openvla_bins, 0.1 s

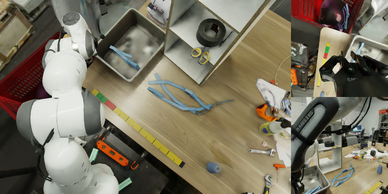R -272 -207 1185, 1 27 96, 36 -90 25, 32. Camera 1320, 1 -24 -97

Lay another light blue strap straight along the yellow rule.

148 137 132 128 129 132 103
